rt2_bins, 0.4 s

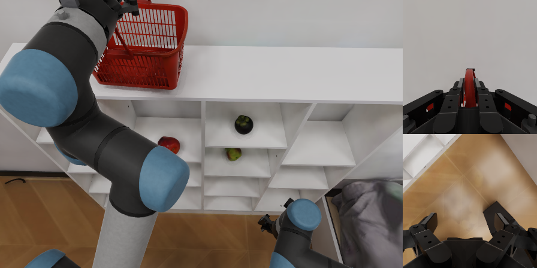R 331 -248 54, -2 1 -100, -67 -74 0, 85. L 623 165 725, 99 -5 -11, -5 -100 1, 14. Camera 155 -7 971, 54 1 -84, 2 -100 0

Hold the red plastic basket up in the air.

0 128 128 128 128 128 128 0 74 121 135 124 130 92 255
